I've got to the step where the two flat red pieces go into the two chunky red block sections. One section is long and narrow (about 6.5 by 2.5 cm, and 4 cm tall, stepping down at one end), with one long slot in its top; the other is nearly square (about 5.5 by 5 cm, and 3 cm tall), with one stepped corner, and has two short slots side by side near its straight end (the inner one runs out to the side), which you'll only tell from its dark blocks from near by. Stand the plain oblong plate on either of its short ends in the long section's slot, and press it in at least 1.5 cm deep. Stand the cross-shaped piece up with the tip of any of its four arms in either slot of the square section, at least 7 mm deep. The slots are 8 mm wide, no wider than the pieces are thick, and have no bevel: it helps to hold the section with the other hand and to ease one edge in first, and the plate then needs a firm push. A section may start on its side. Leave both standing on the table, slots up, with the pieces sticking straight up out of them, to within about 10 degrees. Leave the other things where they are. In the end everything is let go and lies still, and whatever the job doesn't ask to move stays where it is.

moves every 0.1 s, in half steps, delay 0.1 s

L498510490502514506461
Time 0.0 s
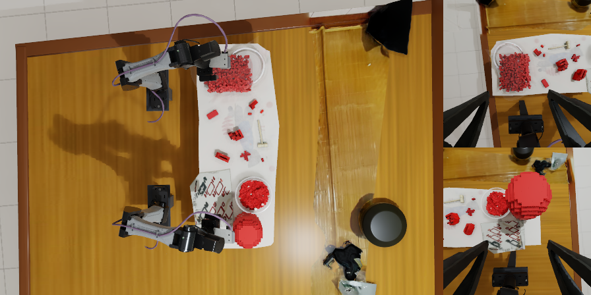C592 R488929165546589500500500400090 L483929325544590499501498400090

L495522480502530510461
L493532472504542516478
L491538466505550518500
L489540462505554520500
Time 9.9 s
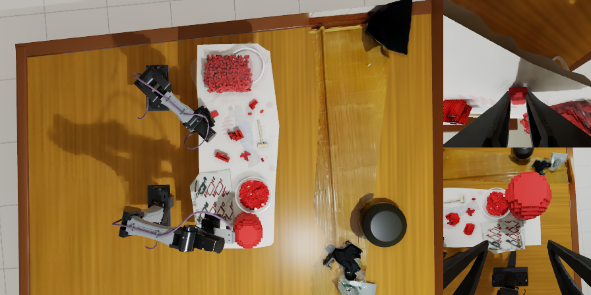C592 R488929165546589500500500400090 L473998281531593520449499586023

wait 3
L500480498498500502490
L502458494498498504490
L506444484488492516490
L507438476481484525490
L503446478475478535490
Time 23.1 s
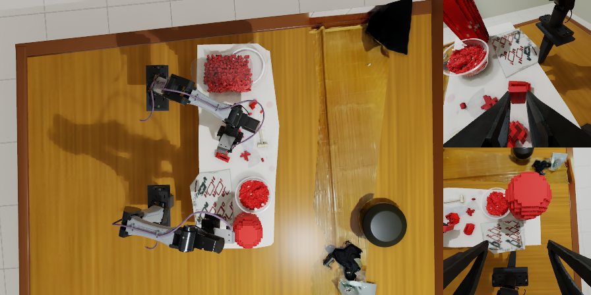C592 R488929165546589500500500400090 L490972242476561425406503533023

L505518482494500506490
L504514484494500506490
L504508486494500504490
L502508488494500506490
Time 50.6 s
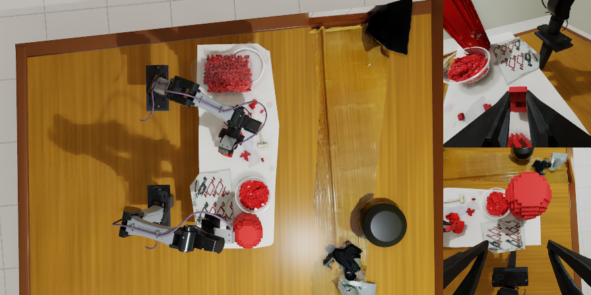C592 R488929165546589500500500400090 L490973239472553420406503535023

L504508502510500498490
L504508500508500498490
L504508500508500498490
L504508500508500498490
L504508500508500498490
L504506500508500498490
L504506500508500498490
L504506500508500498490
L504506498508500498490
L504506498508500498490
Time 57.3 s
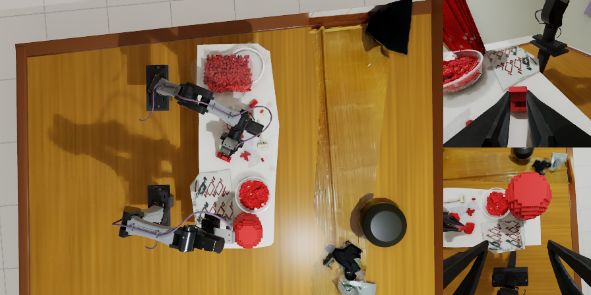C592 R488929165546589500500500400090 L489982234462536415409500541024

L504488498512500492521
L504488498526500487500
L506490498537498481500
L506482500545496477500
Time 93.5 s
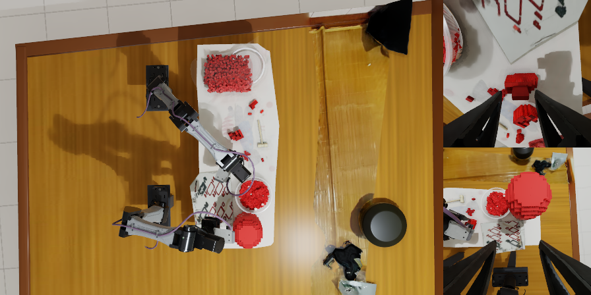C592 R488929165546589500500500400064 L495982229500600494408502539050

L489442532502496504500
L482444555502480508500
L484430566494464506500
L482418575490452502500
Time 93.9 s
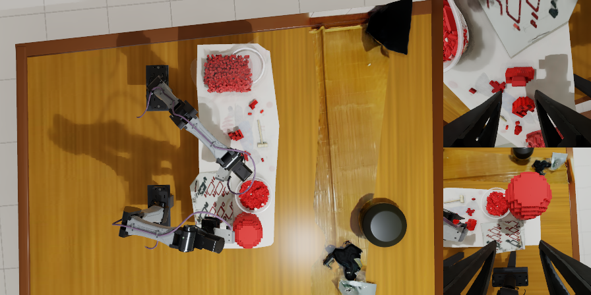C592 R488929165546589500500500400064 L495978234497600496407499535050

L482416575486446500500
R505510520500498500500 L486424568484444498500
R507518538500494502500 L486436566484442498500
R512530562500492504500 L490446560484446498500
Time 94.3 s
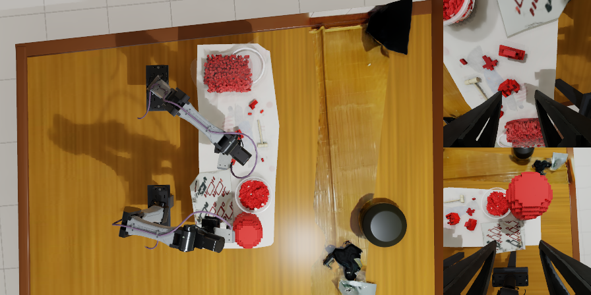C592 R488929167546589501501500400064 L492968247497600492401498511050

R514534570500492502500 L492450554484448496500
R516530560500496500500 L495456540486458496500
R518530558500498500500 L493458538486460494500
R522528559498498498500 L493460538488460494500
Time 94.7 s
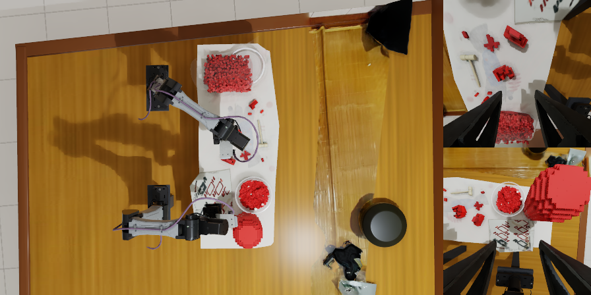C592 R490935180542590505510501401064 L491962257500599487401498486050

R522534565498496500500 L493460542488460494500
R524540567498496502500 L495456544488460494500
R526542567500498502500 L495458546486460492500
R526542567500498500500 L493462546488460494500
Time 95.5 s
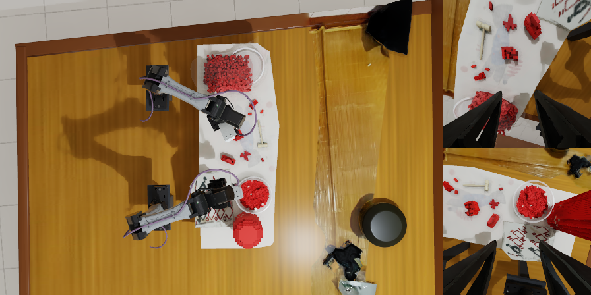C592 R494947204538592510523502403064 L489954272508598482412498452050

R524544569498496500500 L493464546490460490500
R524544569498496500500 L495464546490462490500
R524544571498494500500 L495466548490462490500
R524544573500494500500 L495468550490460490500
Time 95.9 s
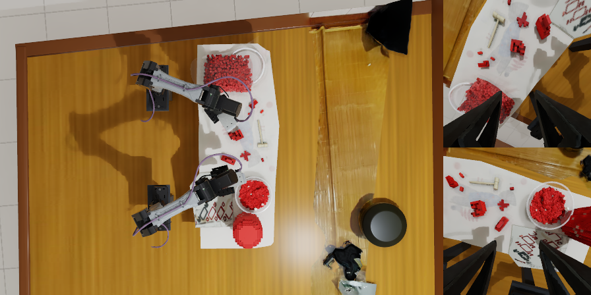C592 R496954216535593512528502404064 L488950280514597480423499437050

R526538573500494500500 L493468548492460490500
R530534575500494498500 L495466548492462490500
R532532579502492496500 L493468548492462490500
R530532577502492496500 L491470552494462490500
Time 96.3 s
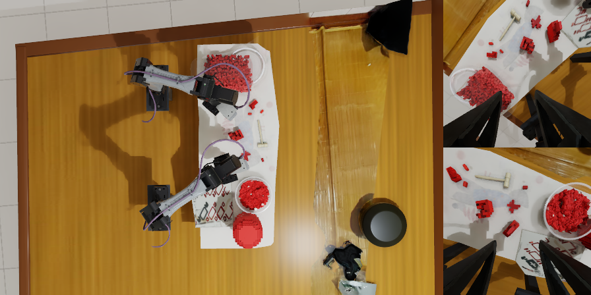C592 R498963229531594513535502406064 L487946290522596481437499422050

R528536577500492498500 L489472552494460490500
R528538579500492498500 L490470554494460490500
R526538577500492498500 L490472554496460490500
R522542575500492498500 L490472556496462490500
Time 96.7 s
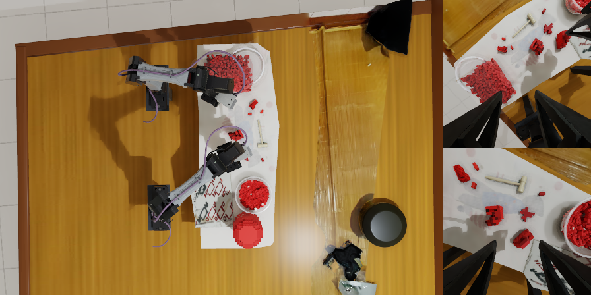C592 R501971242528595515541502409064 L487942298529594483453498412050

R522542571500492500500 L488474556498464492500
R522538565502492500500 L490476554498466492500
R520534555 L489478544500476494500
R513530544502496498500 L491480536500486494500
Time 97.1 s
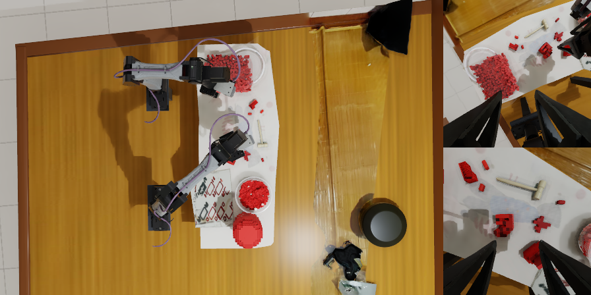C592 R503977250527595515545502411064 L486939305534593486467497406050

R511526538 L493482530502492496500
R509522534 L495478522502496494500
R509516528 L496476514502500492500
R509514522 L498478508502502492500
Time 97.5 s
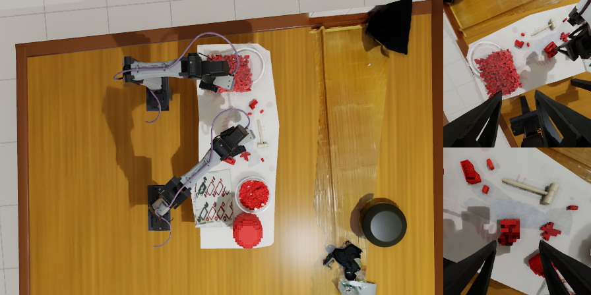C592 R504981255526595516546502411064 L485939310533594488472497404050

R509516518 L500480504500502492500
R508518516 L500480500500502492500
R506520516 L502480500500500492500
R506520516 L502480500500500492500
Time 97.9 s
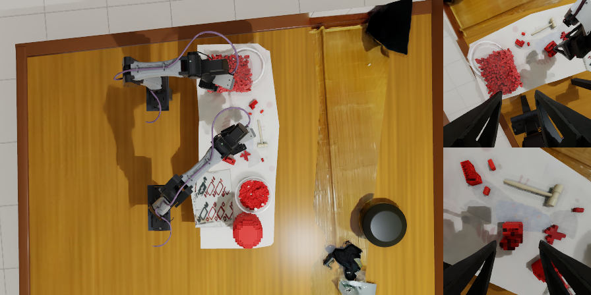C592 R505983257527595517546503411064 L484939311533594488472497404050

R504516514 L502480500500500492500
R504512510 L502482500500500492500
R504508508 L502482500500500492500
R504508506 L502482500500500492500
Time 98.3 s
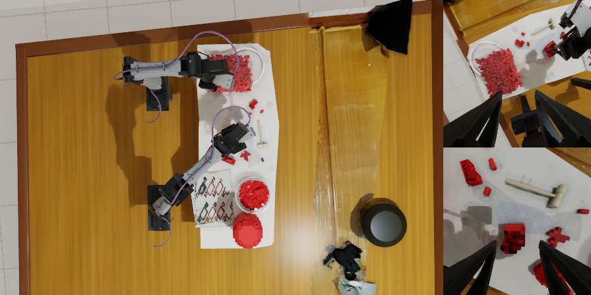C592 R505985258527595517546503411064 L484939311533594487472497404050

R504508506 L502482500502500492500
R502508506 L502482500502500492500
R502508506 L502482500502500492500
R502508506 L502482500502500492500
R502508506 L502482500502500492500
R502508506 L502484500502500492500
R504506504 L502486502500500494500
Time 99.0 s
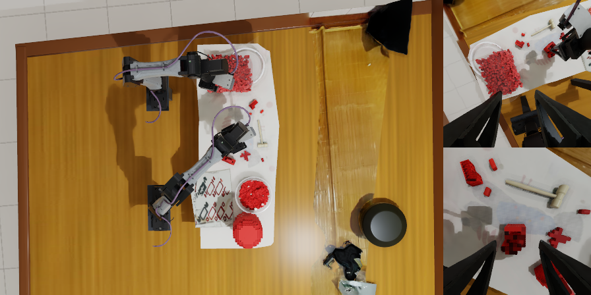C592 R505985258527595517546503411064 L484937311534593487471498404050

R504502502 L502492502
R506498500 L502496502
R504496500
R504496500
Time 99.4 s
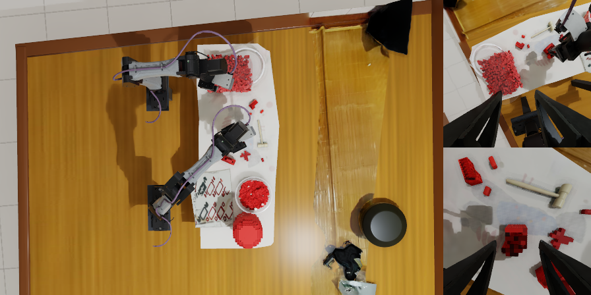C592 R505986259527595517546503411064 L484937311535593488471498404050

R504498498
R504498498
hold
R504498498
R504498498
R504498498
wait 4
R502512506496500504500
R504526516494502506500
R504538514492502508500
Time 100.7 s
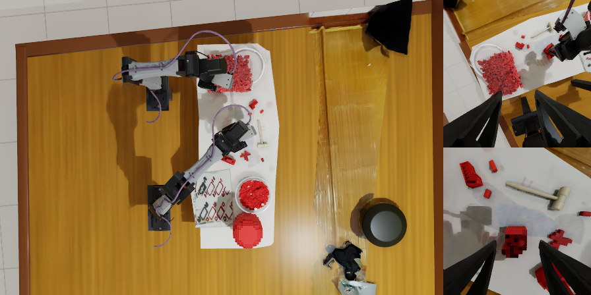C592 R506986260528595517546502411064 L484936311536593487471498404050

R494542502492502510500
R488536496492500510500
R490522496494500506500
R494516498496500504500
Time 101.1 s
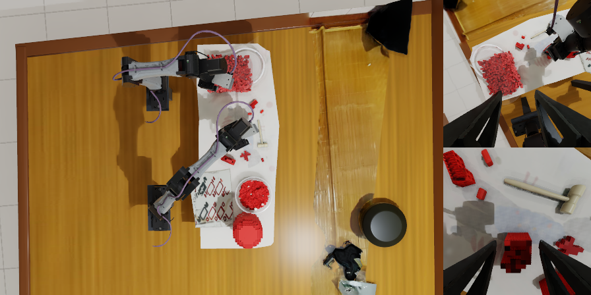C592 R507992261524596513545501411064 L485936311536592487471498404050

R494516498
R494518498496500504500
R494518498496500504500
R496516500
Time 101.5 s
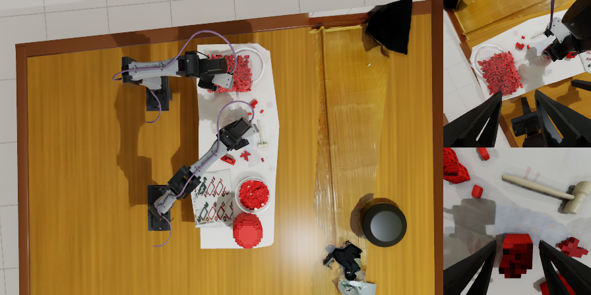C592 R507995261523597512545500411064 L485936311536592487471498404050

R496514500
R496510500
R496506500
R496502500
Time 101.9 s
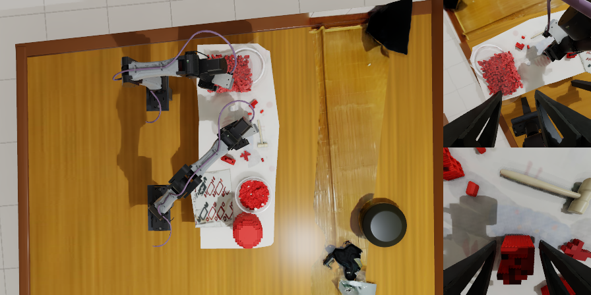C592 R507996261523597511545500411064 L485936311536592487471498404050

R496502500
R496502500
R496502500
R496502500
R496502500
R496502500
R496502500
R496502500
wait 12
R500502498498500502460
R500502498500500502460
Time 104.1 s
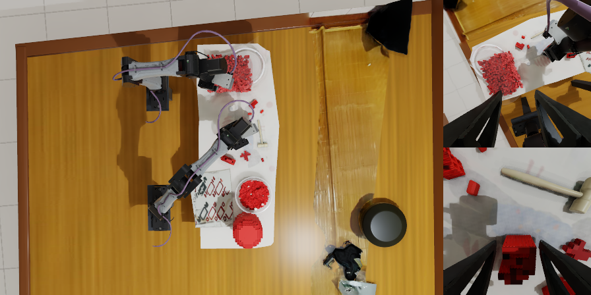C592 R507996261522597511545500411055 L485936311536593487471498404050

R500500500500500502460
R500500500500500502461
R500500500500500502461
R502500500500500502461
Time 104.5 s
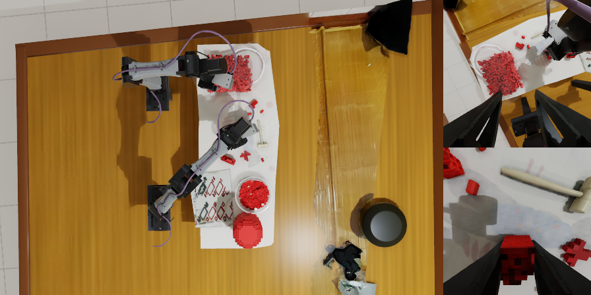C592 R507996261522597511545500411040 L485936311536593487471498404050

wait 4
R502480502500502500490
R500458502500504500490
R500446500502520500490
R502438496502536498490
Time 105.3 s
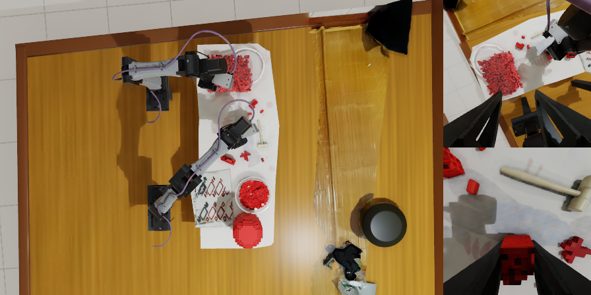C592 R506995261521597510544500410040 L485936311536593487471498404050

R500436492502548498490
R498434490500554498490
R495450482500558498490
R495468474500560496490
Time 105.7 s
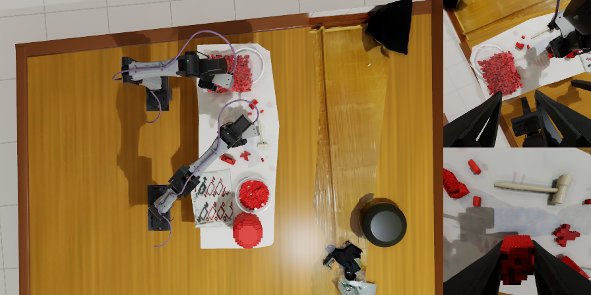C592 R507987261523597506521501402040 L485936311536593487471498404050

R493496470498558498490
R495506476498552496490
R495512482498544496490
R496518486498532498490
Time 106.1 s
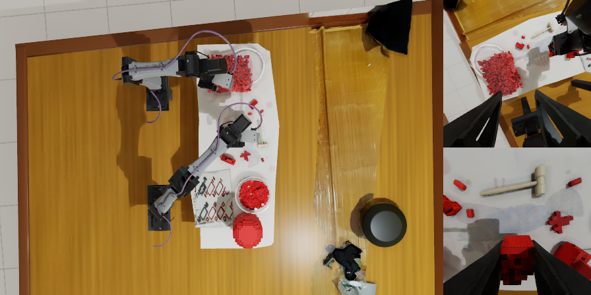C592 R507987258524597500498501400040 L485936311536593487471498404050

R496522488496522498490
R496524490496514498490
R498524492496510498490
R500520494498508498490
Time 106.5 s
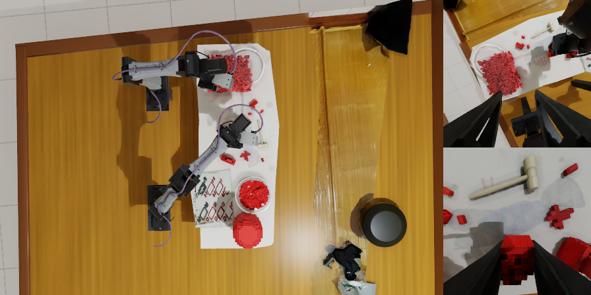C592 R507990257523597497487500401040 L485936311536593487471498404050

R500514496498506496490
R500508498
R502504498
hold
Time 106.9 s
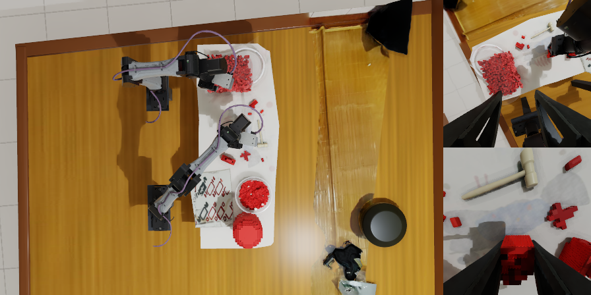C592 R506992257523597496484500401040 L485936311536593487471498404050

hold
hold
R502506496
R502512494496500496490
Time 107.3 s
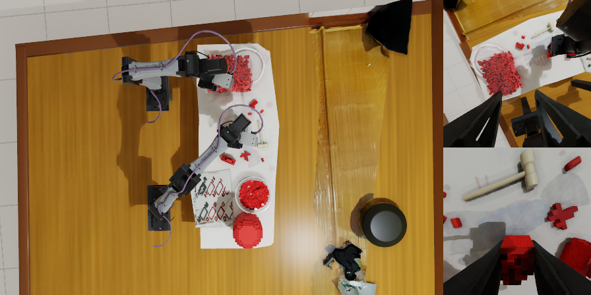C592 R507992257524597496484500401040 L485936311536593487471498404050

R502514494
R504514496
R502518498
R502520498
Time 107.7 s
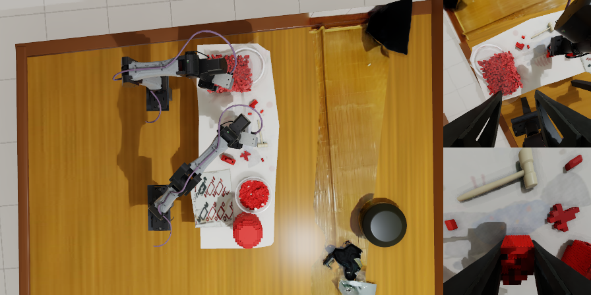C592 R507994256525597495484499401040 L485936311536593487471498404050

R502522498
R502514500
R502514500
R502516498
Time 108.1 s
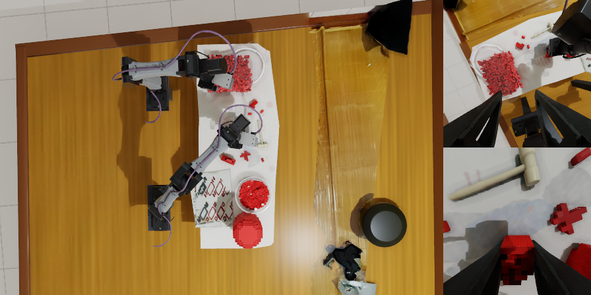C592 R507996256525597495484499401040 L485936311536593487471498404050

R500516496
R500500500
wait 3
R502500502500500500529
R502500502500500500529
R502500502502500500526
R502496502
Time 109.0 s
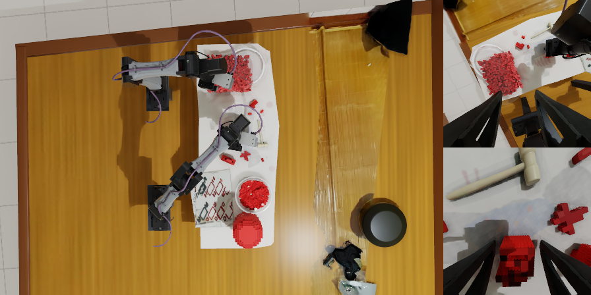C592 R507997256524597494484498401067 L485936311536593487471498404050

R504494502
R502494502
R500494500
R500494500
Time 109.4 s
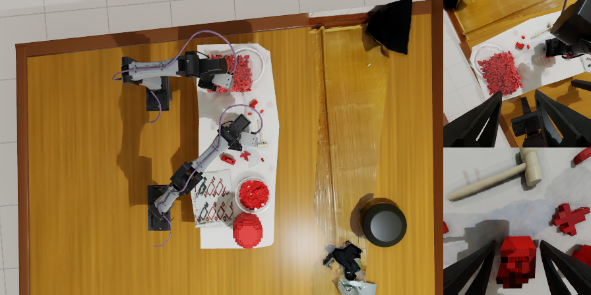C592 R507997256525597495484499401067 L485936311536593487471498404050

R500494500
R498482500
R496468500
R494444500
R492420502
R494406498504494502500
R496402490504488508500
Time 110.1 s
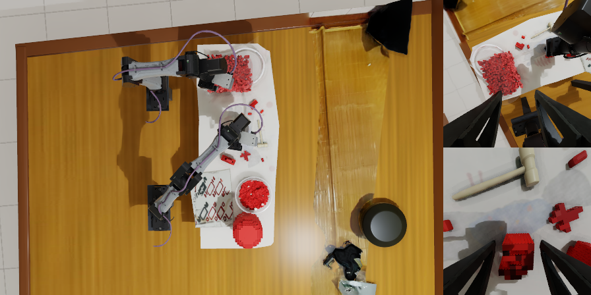C592 R507994257524597494484498401067 L485936311536593487471498404050

R501406470507478518500
R505412456507468528500
R512432436507462534500
R512450428505456538500
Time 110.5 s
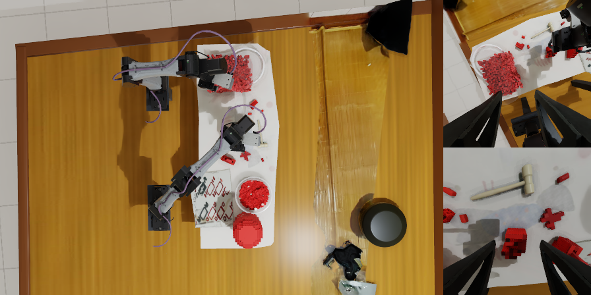C592 R509984254518598497493499400067 L485936311536593487471498404050

R504482430501452542500
R496508436499450546500
R483520454499460538500
R477522463499468532500
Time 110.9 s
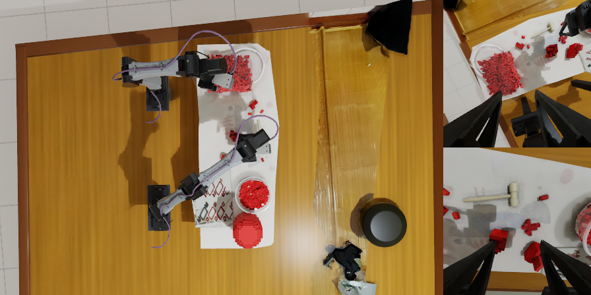C592 R516982243502600499512499401067 L485936311536593487471498404050

R477514471501476524500
R487514478503480520500
R491514482504484516500
R495508482504490512500
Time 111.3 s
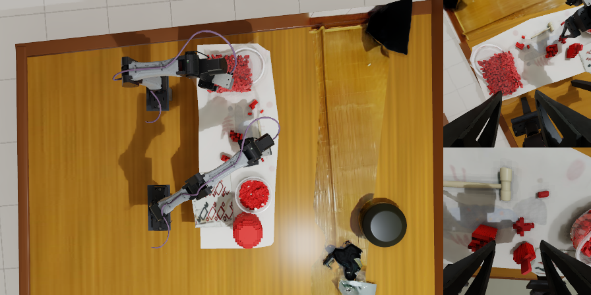C592 R514985240495600497521498402067 L485936311536593487471498404050

R494504486504494510500
R492508490504496508500
R490512494504496508500
R490518492504498508500
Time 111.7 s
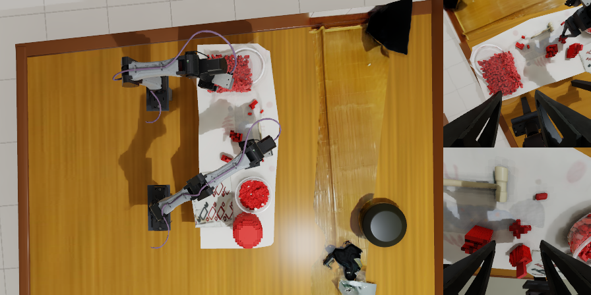C592 R515987238493600497524499403067 L485936311536593487471498404050

R494514494506498506500
R496510496506498506500
R498502498506498504500
R498496498508500504500
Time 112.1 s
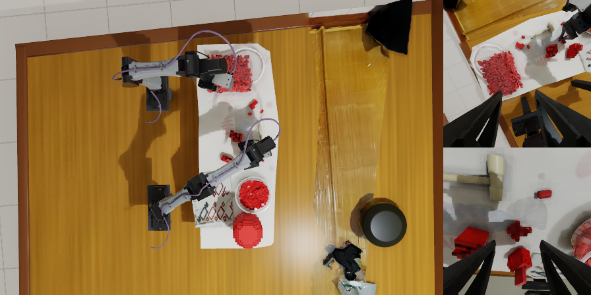C592 R514990237492600496525498403067 L485936311536593487471498404050

R498496498506500504500
R496496496506500506500
R496494496506500506500
R494494496506500506500
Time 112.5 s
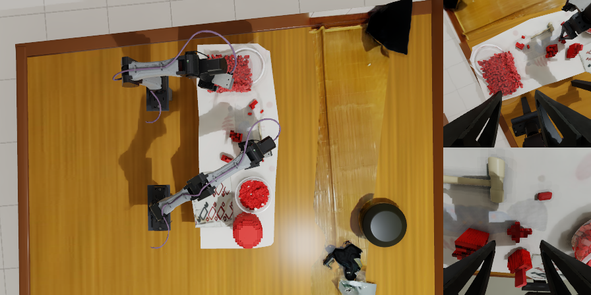C592 R515990237492600496525499403067 L485936311536593487471498404050

R494494498506500506500
R494494498506498506500
R494494498506498506500
R494494498506498506500
R494494498506500506500
R494494498506500506500
R496494498
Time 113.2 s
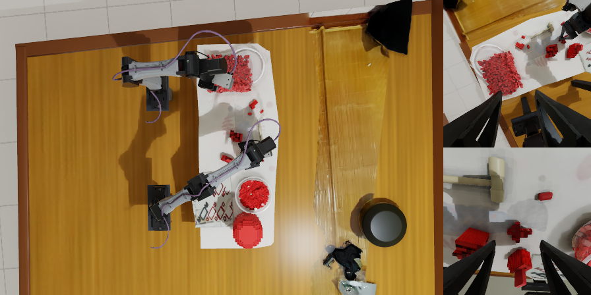C592 R515990237491600497525500403067 L485936311536593487471498404050

R494494498
R494494498
R494494498
R494494498
R494494496
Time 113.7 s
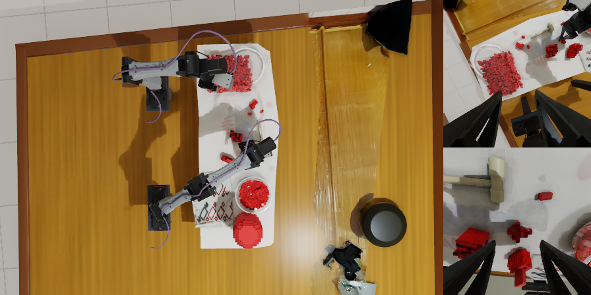C592 R515990237491600498525500403067 L485936311536593487471498404050

R496494496
R496494496
R496494498
R496494498
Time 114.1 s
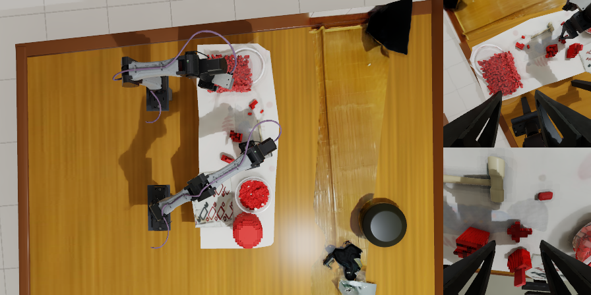C592 R515990237490600499525501403067 L485936311536593487471498404050

R496494498
R496494498
R496494498
R496508498498502502500
R498520496498504504500
R498522496498504504500
R498530496496504506500
R498532498496502506500
R498530498496502506500
R502520500
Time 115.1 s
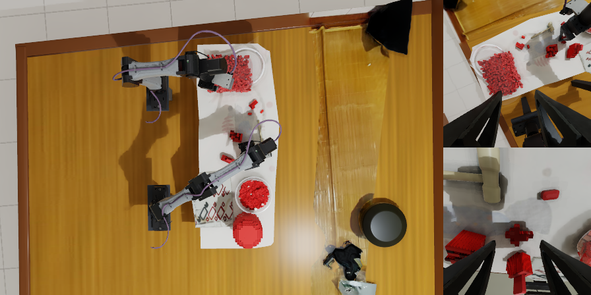C592 R514994237487599497525500403067 L485936311536593487471498404050

R504512502
R504512502500504502500
R504514502
R504516500
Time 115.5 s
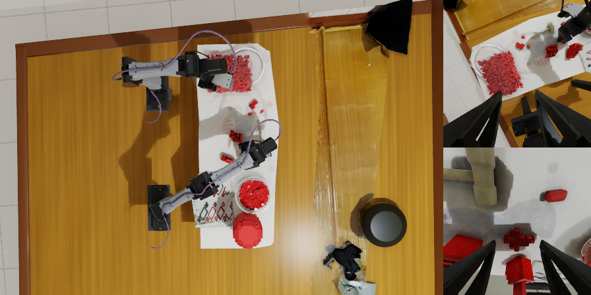C592 R514997237486599496525500403067 L485936311536593487471498404050

R500512500
R502506500
R502506500
R500506500
